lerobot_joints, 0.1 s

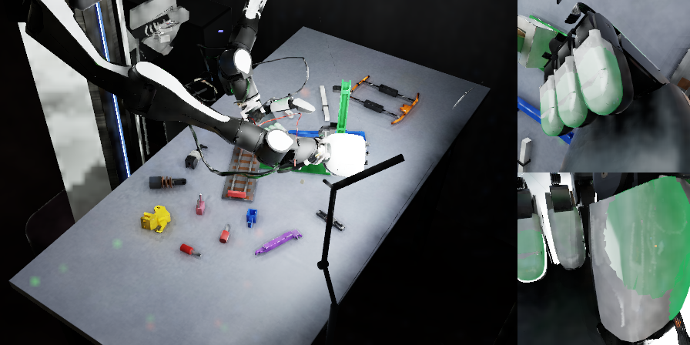R joints -20 -117 137 -72 25 52, 565 118 86, -36 88 -30, -93 -35 9, 15, tips 34 92 71, 35 52 75, 22 75 8, 38 73 -4, 53 71 -16. L joints 26 -80 54 50 53 146, 484 93 112, 87 48 -4, 10 -26 -96, 95, tips 20 -133 80, 21 -12 85, 19 -74 16, 36 -73 4, 52 -73 -7. Camera 999 -866 1044, -40 59 -70, 83 56 0
{"right_j1.pos": -20.3, "right_j2.pos": -116.6, "right_j3.pos": 137.5, "right_j4.pos": -72.1, "right_j5.pos": 24.8, "right_j6.pos": 52.0, "right_grip.pos": 16, "right_thumb_x.pos": 34.5, "right_thumb_y.pos": 92.0, "right_thumb_z.pos": 70.8, "right_index_x.pos": 34.7, "right_index_y.pos": 51.5, "right_index_z.pos": 75.5, "right_middle_x.pos": 21.8, "right_middle_y.pos": 75.0, "right_middle_z.pos": 8.3, "right_ring_x.pos": 38.1, "right_ring_y.pos": 72.6, "right_ring_z.pos": -4.4, "right_little_x.pos": 53.3, "right_little_y.pos": 70.8, "right_little_z.pos": -16.1, "left_j1.pos": 26.0, "left_j2.pos": -79.7, "left_j3.pos": 53.8, "left_j4.pos": 50.3, "left_j5.pos": 53.2, "left_j6.pos": 145.7, "left_grip.pos": 100, "left_thumb_x.pos": 20.0, "left_thumb_y.pos": -132.8, "left_thumb_z.pos": 80.2, "left_index_x.pos": 21.1, "left_index_y.pos": -12.2, "left_index_z.pos": 84.8, "left_middle_x.pos": 19.1, "left_middle_y.pos": -73.8, "left_middle_z.pos": 16.0, "left_ring_x.pos": 35.5, "left_ring_y.pos": -73.3, "left_ring_z.pos": 4.2, "left_little_x.pos": 51.8, "left_little_y.pos": -73.2, "left_little_z.pos": -7.4}

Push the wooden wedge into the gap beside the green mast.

{"right_j1.pos": -20.7, "right_j2.pos": -117.5, "right_j3.pos": 139.4, "right_j4.pos": -73.9, "right_j5.pos": 25.9, "right_j6.pos": 54.3, "right_grip.pos": 0, "right_thumb_x.pos": 34.5, "right_thumb_y.pos": 92.2, "right_thumb_z.pos": 70.8, "right_index_x.pos": 34.7, "right_index_y.pos": 51.4, "right_index_z.pos": 75.5, "right_middle_x.pos": 21.8, "right_middle_y.pos": 75.1, "right_middle_z.pos": 8.3, "right_ring_x.pos": 38.1, "right_ring_y.pos": 72.6, "right_ring_z.pos": -4.4, "right_little_x.pos": 53.3, "right_little_y.pos": 70.8, "right_little_z.pos": -16.1, "left_j1.pos": 26.0, "left_j2.pos": -79.7, "left_j3.pos": 53.8, "left_j4.pos": 50.3, "left_j5.pos": 53.2, "left_j6.pos": 145.7, "left_grip.pos": 100, "left_thumb_x.pos": 20.0, "left_thumb_y.pos": -132.9, "left_thumb_z.pos": 80.2, "left_index_x.pos": 21.1, "left_index_y.pos": -12.2, "left_index_z.pos": 84.8, "left_middle_x.pos": 19.1, "left_middle_y.pos": -73.8, "left_middle_z.pos": 16.0, "left_ring_x.pos": 35.5, "left_ring_y.pos": -73.3, "left_ring_z.pos": 4.2, "left_little_x.pos": 51.8, "left_little_y.pos": -73.2, "left_little_z.pos": -7.4}
